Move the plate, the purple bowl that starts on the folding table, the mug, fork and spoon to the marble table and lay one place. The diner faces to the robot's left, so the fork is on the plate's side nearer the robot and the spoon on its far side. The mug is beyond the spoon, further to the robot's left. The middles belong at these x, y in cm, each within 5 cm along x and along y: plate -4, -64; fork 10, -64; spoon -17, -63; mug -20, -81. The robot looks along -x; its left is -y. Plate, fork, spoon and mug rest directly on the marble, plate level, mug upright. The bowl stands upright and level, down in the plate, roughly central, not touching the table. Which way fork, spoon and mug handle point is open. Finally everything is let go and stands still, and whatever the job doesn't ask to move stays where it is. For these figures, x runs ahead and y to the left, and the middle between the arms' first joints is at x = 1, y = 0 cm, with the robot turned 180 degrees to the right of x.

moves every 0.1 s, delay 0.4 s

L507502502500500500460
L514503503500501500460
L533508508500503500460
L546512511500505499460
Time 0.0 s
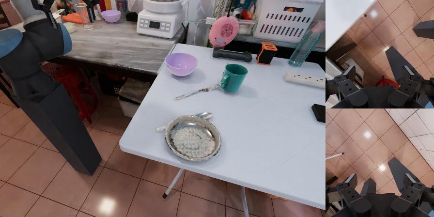C546 R408537242500600500414499449085 L443541362495600502416497446085

L564517517500508499475
L571519518500510498485
L577520520500512498494
L577520519500513498500
L577520520500514498500
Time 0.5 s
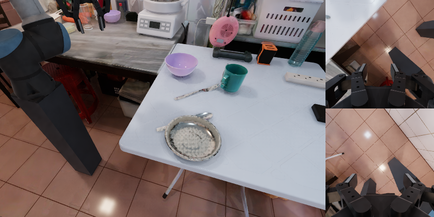C546 R408537242500600500414499449085 L456544364496600502413498450040

L577520520500515498500
L577521520499515498500
L577521520499515498500
L576521519499515498500
L576521519499515498500
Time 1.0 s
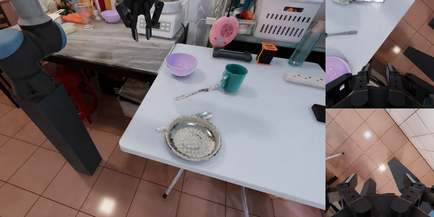C546 R408537242500600500414499449085 L490552372500600502405501468029

L576521519499515498500
L577521520499514498500
L576521520499512499500
L576522520499511499500
L569520518499509500500
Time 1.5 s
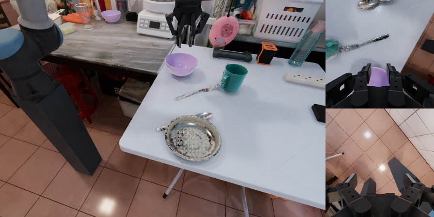C546 R408537242500600500414499449085 L525561380504600500400504491029

L561519516499507500500
L542514511500504501500
L528512508
L510507504
L504505502
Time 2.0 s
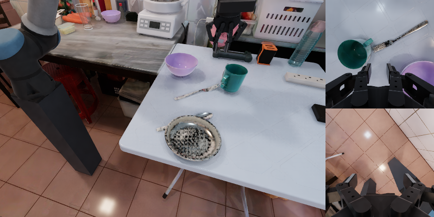C546 R408537242500600500414499449085 L559569388507600497401507509029

L498503501
L499502501
L499503501
L499502501
L499502501
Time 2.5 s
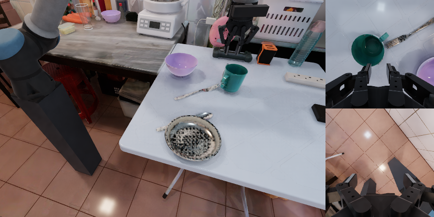C546 R408537242500600500414499449085 L569572391506600497401507512029

L499502501
hold
L497503496
L495504492
L492509486
L492512483
L495521486
L499526492
L502527496
L501525497
L501518497
